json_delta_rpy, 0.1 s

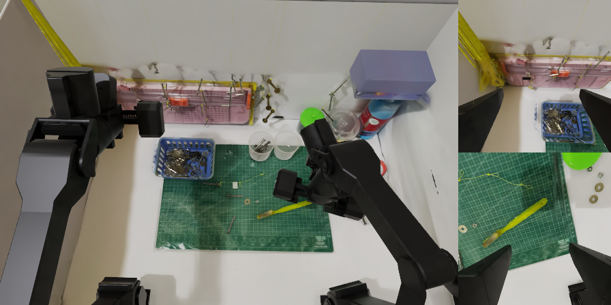R 222 -170 111, -1 0 -100, -26 -96 1, 62. L 352 233 291, 77 2 -64, 2 -100 0, 86. Camera 24 14 790, 43 1 -90, 3 -100 0

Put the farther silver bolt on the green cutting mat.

{"right": {"position": {"x": -0.9, "y": 3.4, "z": -0.3}, "grip": 0.70}}
